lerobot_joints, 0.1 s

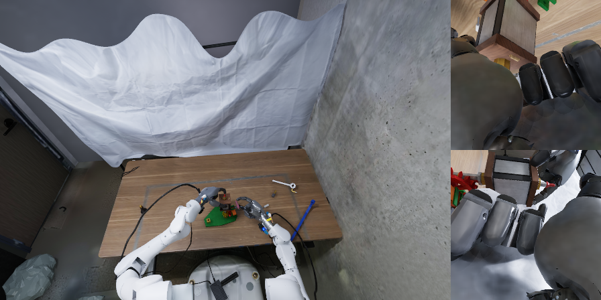R joints -77 -20 5 -109 39 -3 34, 448 -117 244, -6 95 30, -88 -19 44, 56, tips -76 -133 221, -76 -201 222, -31 -144 124, -10 -148 121, 4 -149 111. L joints 27 43 46 -134 26 43 -34, 494 -26 219, -3 -49 -87, 100 2 -5, 74, tips -62 120 229, -62 208 230, -23 143 133, -4 147 129, 11 154 118. Camera -90 -40 1311, 67 -1 -75, -6 -100 -3
{"right_j1.pos": -76.8, "right_j2.pos": -20.2, "right_j3.pos": 5.0, "right_j4.pos": -109.0, "right_j5.pos": 39.0, "right_j6.pos": -2.8, "right_j7.pos": 34.5, "right_grip.pos": 59, "right_thumb_x.pos": -76.3, "right_thumb_y.pos": -133.1, "right_thumb_z.pos": 220.9, "right_index_x.pos": -75.6, "right_index_y.pos": -201.0, "right_index_z.pos": 222.2, "right_middle_x.pos": -31.4, "right_middle_y.pos": -143.9, "right_middle_z.pos": 124.3, "right_ring_x.pos": -10.0, "right_ring_y.pos": -148.2, "right_ring_z.pos": 121.3, "right_little_x.pos": 4.3, "right_little_y.pos": -149.5, "right_little_z.pos": 110.8, "left_j1.pos": 27.2, "left_j2.pos": 42.8, "left_j3.pos": 46.3, "left_j4.pos": -133.7, "left_j5.pos": 25.7, "left_j6.pos": 43.4, "left_j7.pos": -33.7, "left_grip.pos": 79, "left_thumb_x.pos": -62.5, "left_thumb_y.pos": 120.1, "left_thumb_z.pos": 228.6, "left_index_x.pos": -61.5, "left_index_y.pos": 207.6, "left_index_z.pos": 229.7, "left_middle_x.pos": -22.8, "left_middle_y.pos": 143.2, "left_middle_z.pos": 133.2, "left_ring_x.pos": -3.5, "left_ring_y.pos": 147.1, "left_ring_z.pos": 129.3, "left_little_x.pos": 10.6, "left_little_y.pos": 154.4, "left_little_z.pos": 117.5}

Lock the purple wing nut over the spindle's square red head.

{"right_j1.pos": -76.8, "right_j2.pos": -20.2, "right_j3.pos": 5.0, "right_j4.pos": -109.0, "right_j5.pos": 39.0, "right_j6.pos": -2.8, "right_j7.pos": 34.5, "right_grip.pos": 61, "right_thumb_x.pos": -76.2, "right_thumb_y.pos": -133.4, "right_thumb_z.pos": 220.9, "right_index_x.pos": -75.3, "right_index_y.pos": -200.3, "right_index_z.pos": 222.2, "right_middle_x.pos": -31.4, "right_middle_y.pos": -144.0, "right_middle_z.pos": 124.1, "right_ring_x.pos": -9.9, "right_ring_y.pos": -148.0, "right_ring_z.pos": 121.6, "right_little_x.pos": 4.2, "right_little_y.pos": -149.7, "right_little_z.pos": 110.6, "left_j1.pos": 27.2, "left_j2.pos": 42.8, "left_j3.pos": 46.1, "left_j4.pos": -134.0, "left_j5.pos": 25.8, "left_j6.pos": 43.3, "left_j7.pos": -33.5, "left_grip.pos": 81, "left_thumb_x.pos": -62.4, "left_thumb_y.pos": 120.2, "left_thumb_z.pos": 228.7, "left_index_x.pos": -61.4, "left_index_y.pos": 207.4, "left_index_z.pos": 229.7, "left_middle_x.pos": -22.8, "left_middle_y.pos": 143.3, "left_middle_z.pos": 133.0, "left_ring_x.pos": -3.5, "left_ring_y.pos": 147.1, "left_ring_z.pos": 129.3, "left_little_x.pos": 10.5, "left_little_y.pos": 154.5, "left_little_z.pos": 117.4}
